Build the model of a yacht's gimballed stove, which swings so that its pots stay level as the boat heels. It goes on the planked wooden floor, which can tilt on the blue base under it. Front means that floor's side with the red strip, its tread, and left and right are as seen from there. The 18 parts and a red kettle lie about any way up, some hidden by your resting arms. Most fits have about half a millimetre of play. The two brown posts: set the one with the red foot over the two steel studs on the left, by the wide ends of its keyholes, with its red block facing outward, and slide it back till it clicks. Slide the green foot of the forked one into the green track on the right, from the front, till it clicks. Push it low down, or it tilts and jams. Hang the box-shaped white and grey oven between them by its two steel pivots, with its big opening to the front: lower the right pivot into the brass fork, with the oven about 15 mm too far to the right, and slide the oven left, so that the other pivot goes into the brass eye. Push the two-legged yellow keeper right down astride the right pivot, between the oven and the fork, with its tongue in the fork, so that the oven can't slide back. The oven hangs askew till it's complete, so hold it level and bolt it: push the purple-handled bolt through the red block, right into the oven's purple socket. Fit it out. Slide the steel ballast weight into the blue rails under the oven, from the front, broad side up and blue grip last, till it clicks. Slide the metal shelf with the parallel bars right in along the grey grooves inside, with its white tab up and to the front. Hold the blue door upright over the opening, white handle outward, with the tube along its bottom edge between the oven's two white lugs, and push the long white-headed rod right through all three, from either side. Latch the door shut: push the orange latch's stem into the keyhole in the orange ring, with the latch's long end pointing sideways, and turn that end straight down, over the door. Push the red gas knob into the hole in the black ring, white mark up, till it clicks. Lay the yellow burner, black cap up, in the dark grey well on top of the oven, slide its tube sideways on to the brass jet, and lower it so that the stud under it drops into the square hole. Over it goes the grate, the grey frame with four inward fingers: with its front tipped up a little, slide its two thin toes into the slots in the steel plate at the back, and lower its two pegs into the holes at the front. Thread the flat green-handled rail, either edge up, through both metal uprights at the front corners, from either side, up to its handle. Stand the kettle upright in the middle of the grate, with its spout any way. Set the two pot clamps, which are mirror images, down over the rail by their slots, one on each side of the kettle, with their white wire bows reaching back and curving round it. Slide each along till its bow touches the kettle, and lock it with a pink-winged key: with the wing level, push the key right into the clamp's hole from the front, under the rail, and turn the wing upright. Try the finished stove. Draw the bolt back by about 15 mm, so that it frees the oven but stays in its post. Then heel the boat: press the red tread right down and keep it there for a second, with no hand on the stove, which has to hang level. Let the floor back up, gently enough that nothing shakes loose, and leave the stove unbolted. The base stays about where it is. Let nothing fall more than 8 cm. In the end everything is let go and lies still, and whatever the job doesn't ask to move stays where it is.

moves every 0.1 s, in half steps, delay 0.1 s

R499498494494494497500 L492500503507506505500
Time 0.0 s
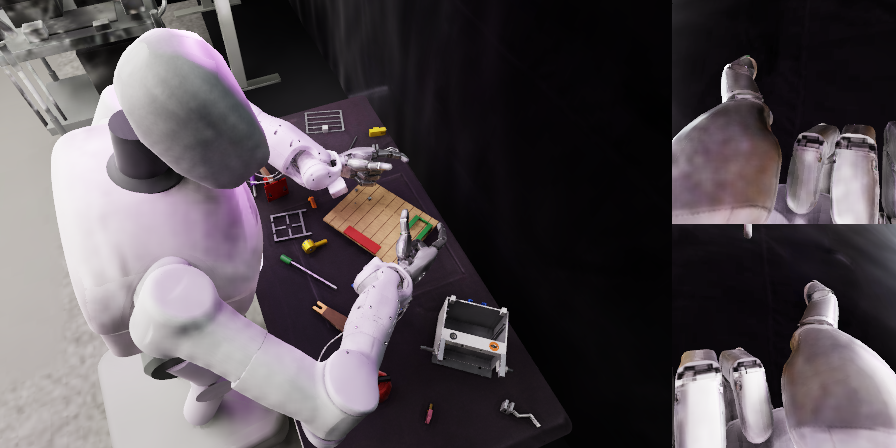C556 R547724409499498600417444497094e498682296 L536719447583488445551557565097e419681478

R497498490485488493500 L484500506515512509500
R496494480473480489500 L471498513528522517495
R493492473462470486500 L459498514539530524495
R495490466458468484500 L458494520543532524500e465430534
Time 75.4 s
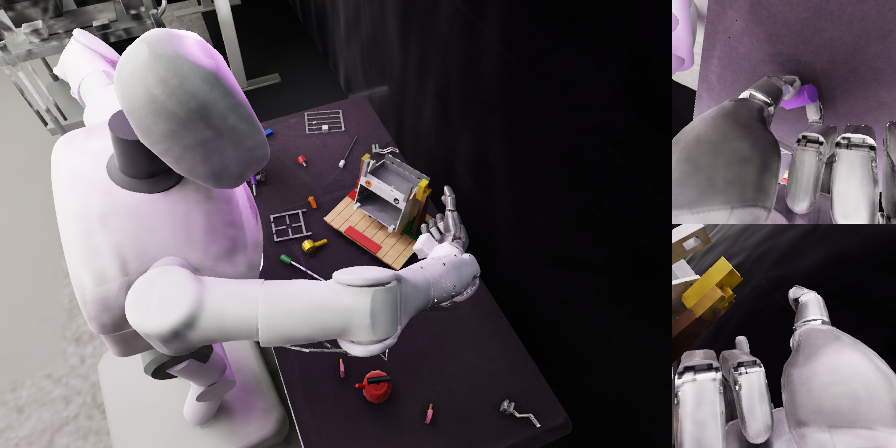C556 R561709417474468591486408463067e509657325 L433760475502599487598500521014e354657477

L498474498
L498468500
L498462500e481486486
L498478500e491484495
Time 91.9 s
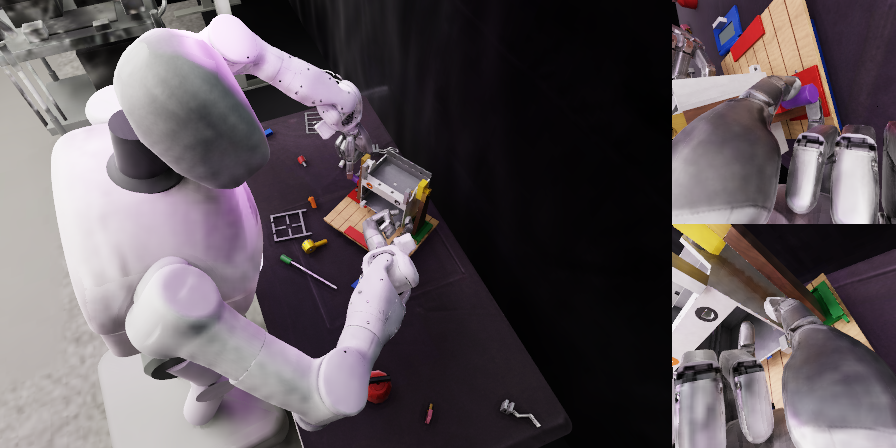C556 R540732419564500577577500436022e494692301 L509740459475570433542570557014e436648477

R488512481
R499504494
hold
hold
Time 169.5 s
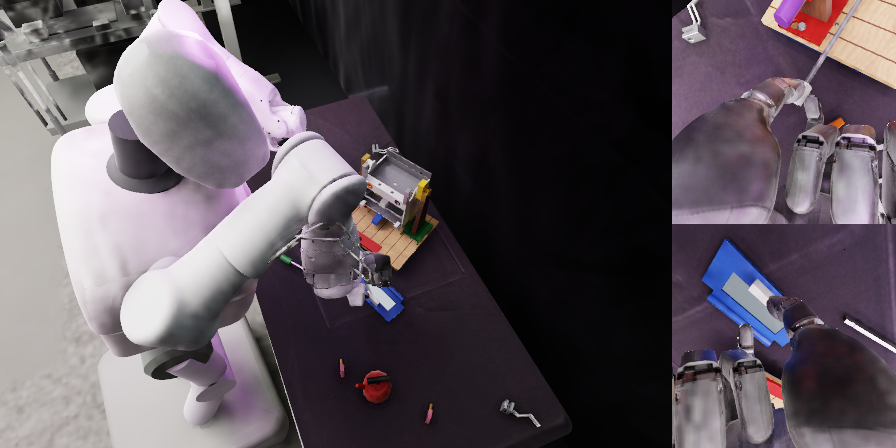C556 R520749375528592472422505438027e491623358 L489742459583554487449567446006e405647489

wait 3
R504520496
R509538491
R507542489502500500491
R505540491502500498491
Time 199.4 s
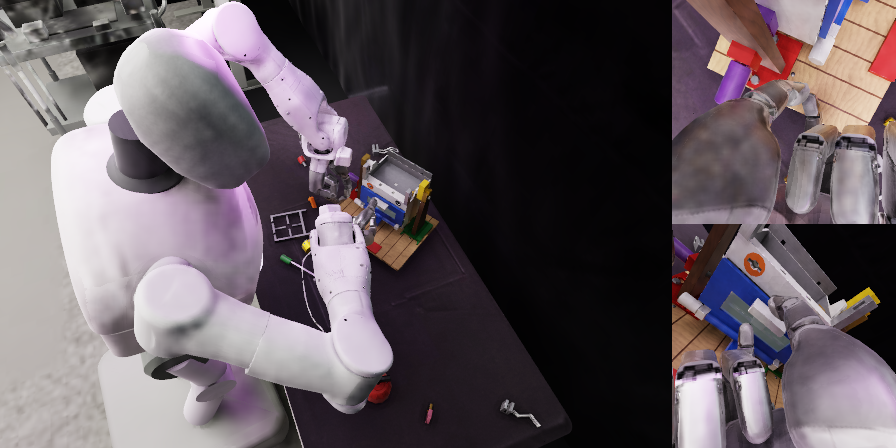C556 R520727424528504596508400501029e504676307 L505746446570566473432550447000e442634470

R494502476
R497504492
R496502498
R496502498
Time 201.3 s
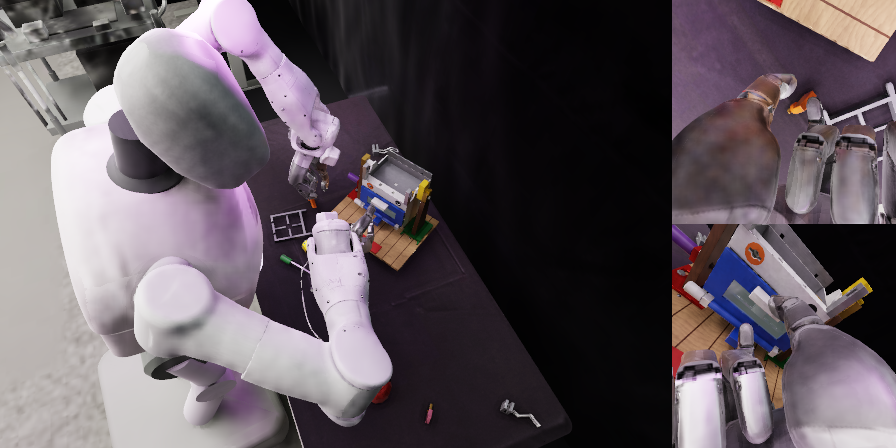C556 R519728420528504596509400502029e503676303 L484747452547586482421533448021e443628466

L463500510504498516500
L482500504501498508500e510490483
Le510492483
hold
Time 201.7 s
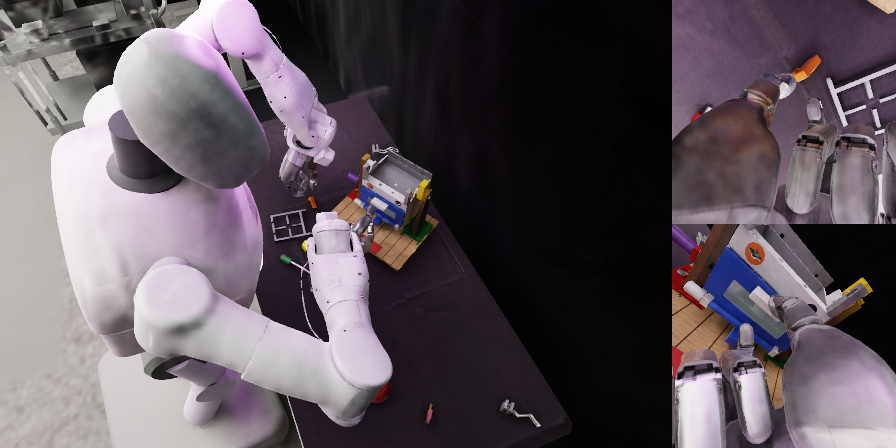C556 R519728420528504596509400502029e503676303 L477748454538591485418525448022e445626464

hold
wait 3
L506520495
L510540495
L508544495500500500494
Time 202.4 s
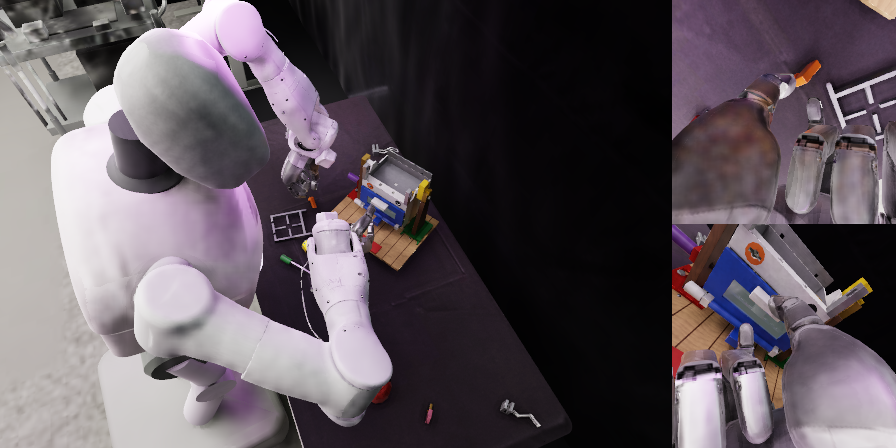C556 R519728420528504596509400502029e503676303 L478750454539591484419526448022e446628463

L510540495500500498494
L508530495e519522486
L504520498e517514484
L502510498
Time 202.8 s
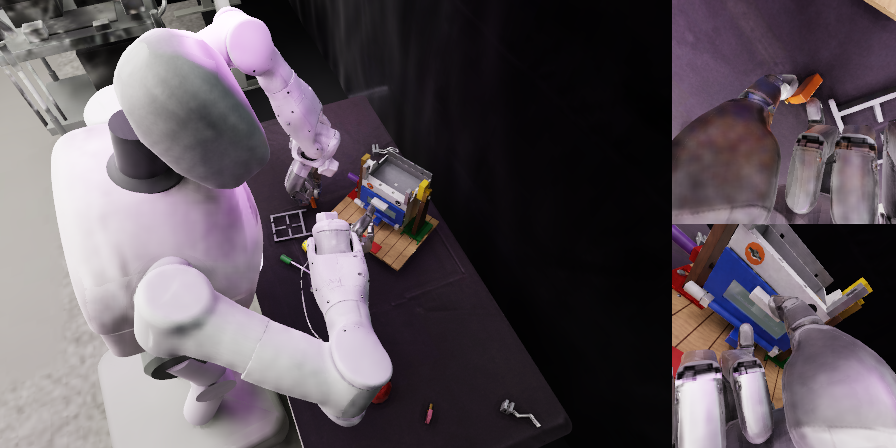C556 R519728420528504596509400502029e503676303 L480757453540591484419526448019e450634461

hold
hold
hold
hold
L500500500500500502482
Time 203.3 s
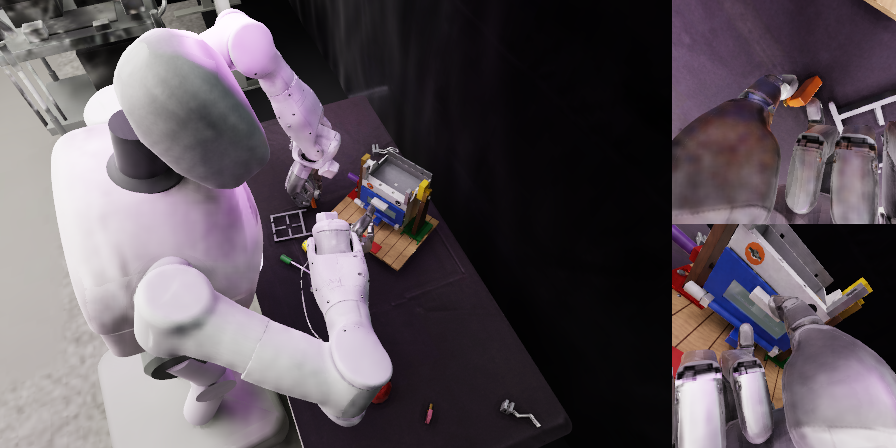C556 R519728420528504596509400502029e503676303 L480758453539591484419526448019e450635460

L500500500500500502482
hold
L500500500500500500495
L500500500500500500495
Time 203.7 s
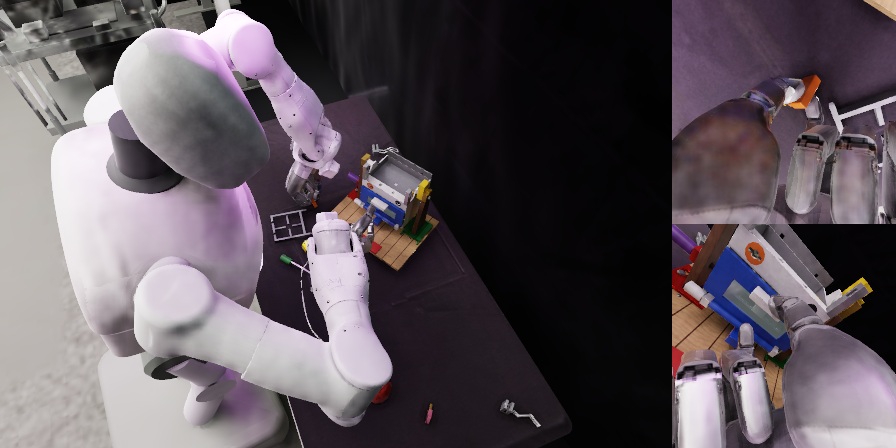C556 R519728420528504596509400502029e503676303 L480758453539591484419526448007e451635460

L500494500
L500490500
L500482502
L500474502
L500464500
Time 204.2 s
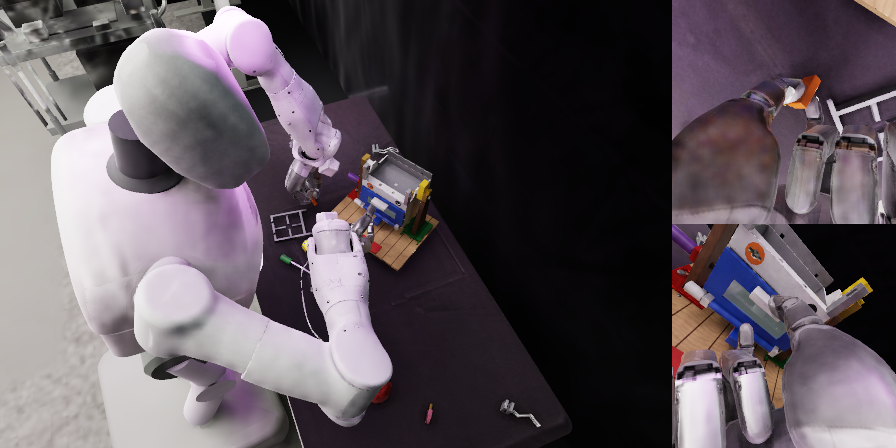C556 R519728420528504596509400502029e503676303 L480755453539591484419526448007e450633460

L500460500
L500476502
L500492502
hold
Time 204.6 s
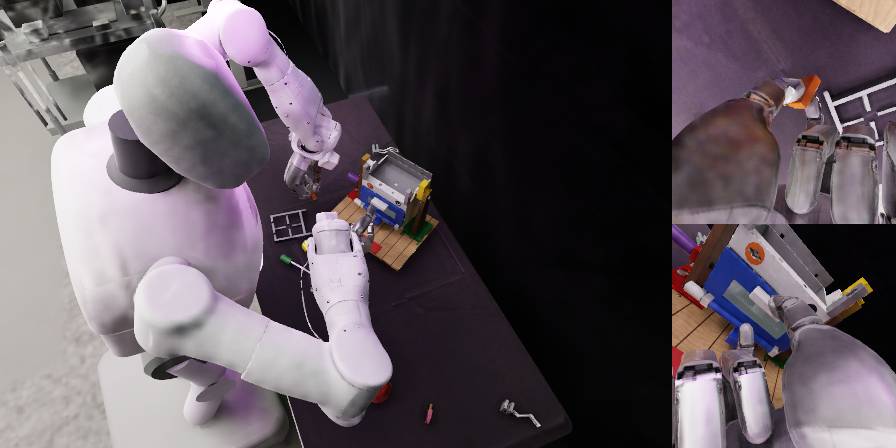C556 R519728420528504596509400502029e503676303 L480750453539591484419526448007e448628460

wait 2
R494504482502498496500 L505494485495500494495
R487508465503494492500 L509486471491500491495
R476518434509490485500 L521472444482498484495
R465524409512486477500 L531460421476498476495
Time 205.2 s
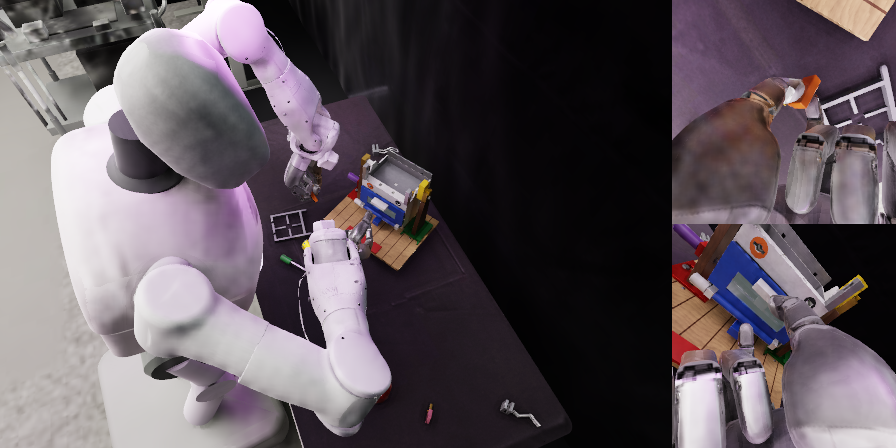C556 R516729414525500597503400500029e501675298 L482747448544588480420527446007e447626461

R462528399510484475500 L534458414473498472495
R464526401510484477500 L534460414473500472495
R464526401510484477500e448498421 L534468412473500472495e472518539
R462526401510486475500e445500427 L534474410471498473495e474536545
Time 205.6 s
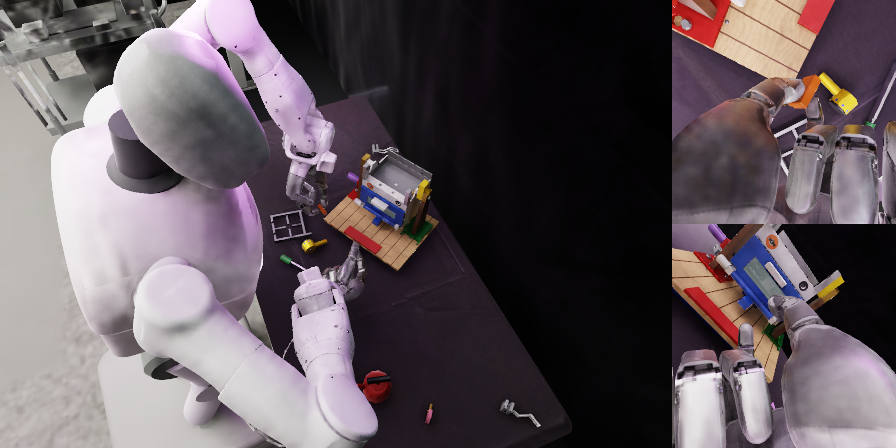C556 R508734394512489599485402491029e495673283 L489739429560572464426531440007e443624464

R473516446508490483500 L532484411471498473495
R483506496505492489500 L533492408471500471495
R491500509503496494500 L533500406471500471495e506572520
R496500502 L533504404469498473495e508584515
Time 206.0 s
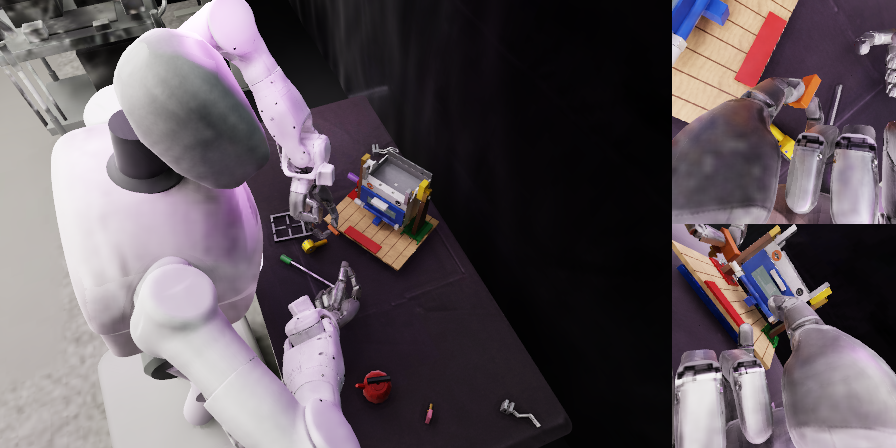C556 R503737385503483599475405485029e489674275 L496736409573548451433533433007e441632470

L524504433478498480495
Re487510489 L514502454487500487495
Re487510489 L508500477493500493495
L501502494e496514504
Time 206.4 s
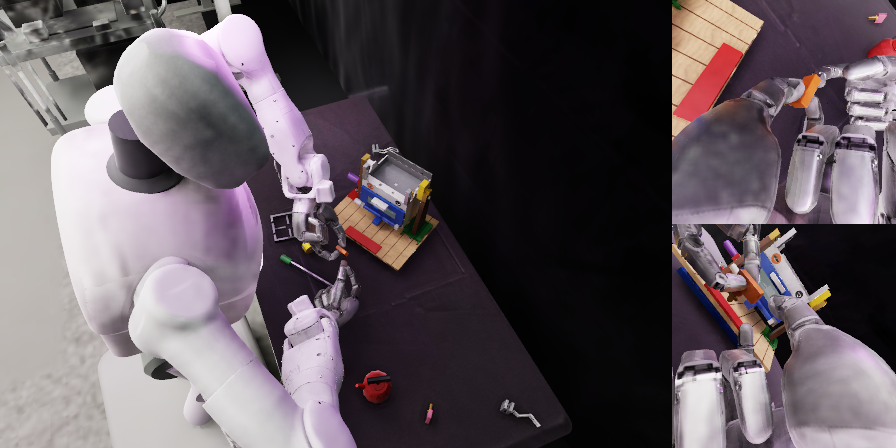C556 R503737385503482598474405484029e488675275 L501736396579530446438532428007e443644471

Le495510507
hold
hold
hold
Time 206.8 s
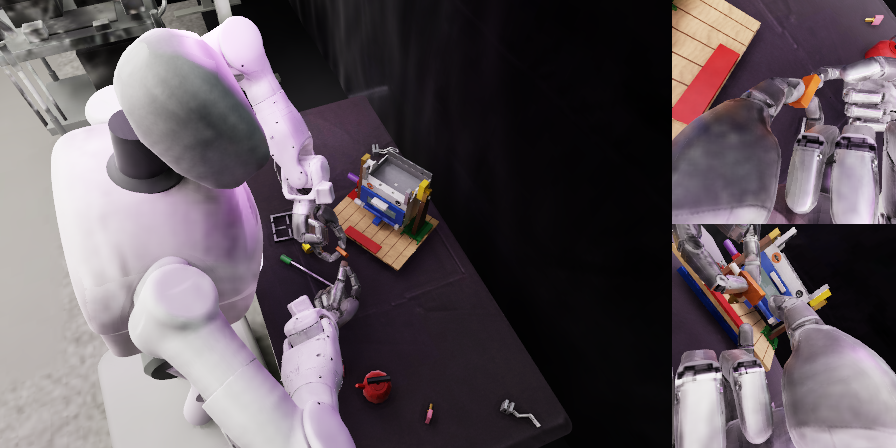C556 R503737385503483598474405484029e488675275 L501736396579530446438531428007e443645471

hold
hold
hold
R501498508500498496500
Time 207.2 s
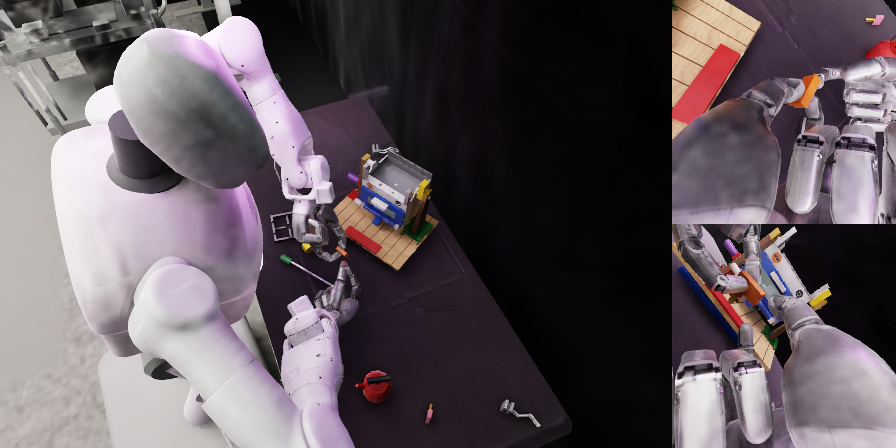C556 R503737385503483598474405484029e488676275 L501736396579530446438532428007e443645471

R501496514497496492500
R502496516497496492500
R499496514499498494500
R499498510e494512499
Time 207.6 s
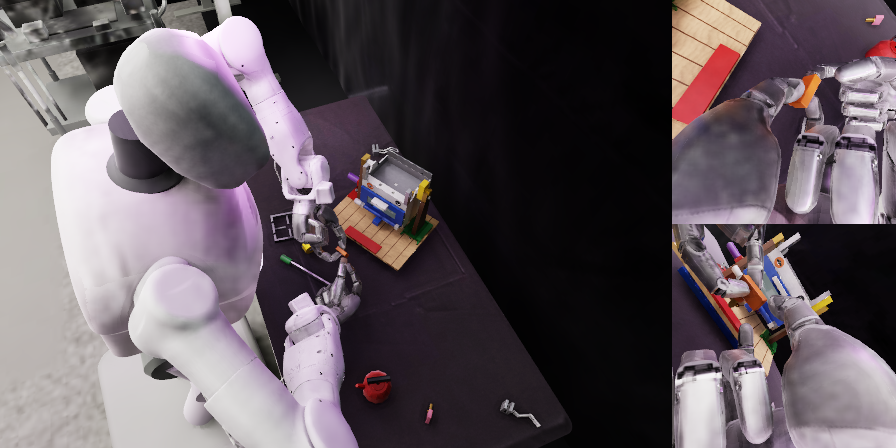C556 R503736388500484599470406485029e488676276 L501736396579530446438532428007e443645471

R501498508500500496500e492514497
R501500508
R501498510
R499498508
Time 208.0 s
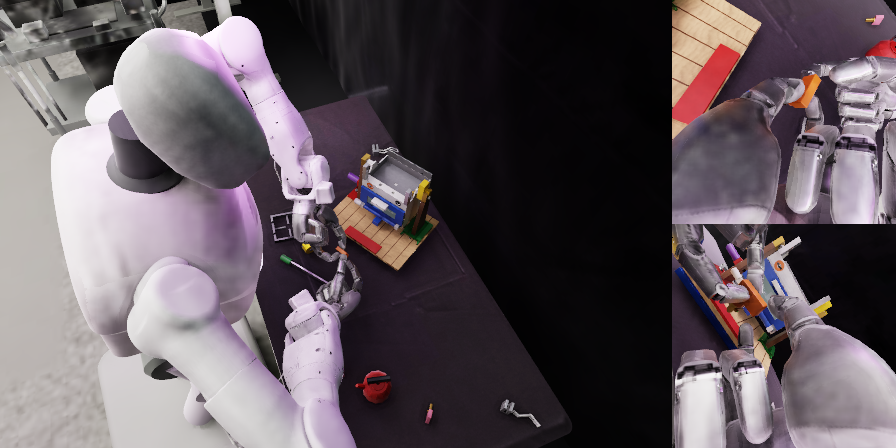C556 R503736390499484599468406485029e488678276 L501736396579530446438532428007e443645471

R499498508
R501498508500498498500
R501498508e492512497
R500500504e487512495
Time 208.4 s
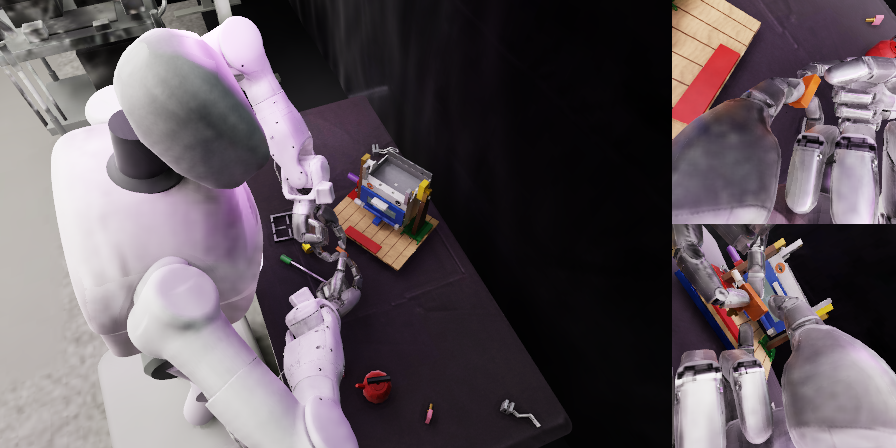C556 R503736391498484599468407485029e488679277 L501736396579530446438532428007e443645471

R498502502500500502492
R501498506500500500492
R501498508
R501498508
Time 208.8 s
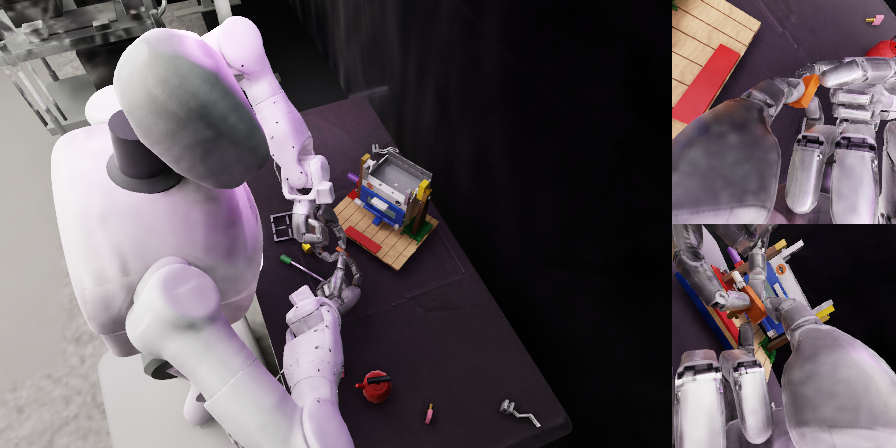C556 R503736392498485599468407485023e487680277 L501736396579530446438532428007e443645471

R501498508
R501498508
R501498506e490512497
Re489510495
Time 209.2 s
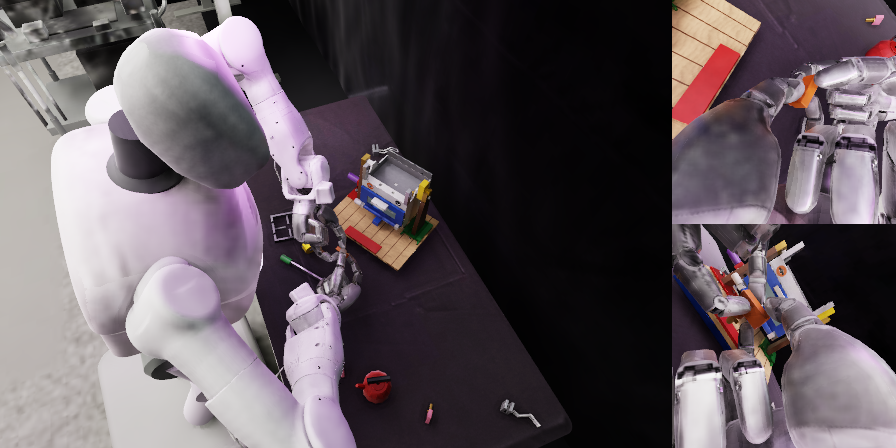C556 R503735394498484599467407485023e487681278 L501736396579530446438532428007e443645471

hold
hold
hold
hold
R500500500500500500483
